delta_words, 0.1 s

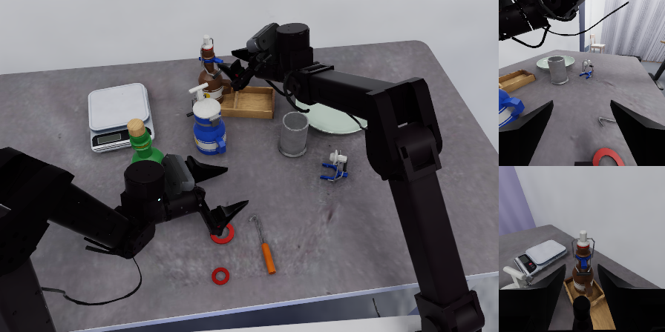R -48 554 723, -81 24 54, 56 1 83, 53. L -37 631 426, 85 25 46, 47 1 -88, 87. Camera 717, 0 80 60, 100 0 0

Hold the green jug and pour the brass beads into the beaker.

R left 13 up 32 near 39 tipnear 1 tipright 2 close 1 L left 39 up 16 near 10 ccw 14 tipright 1 open 1
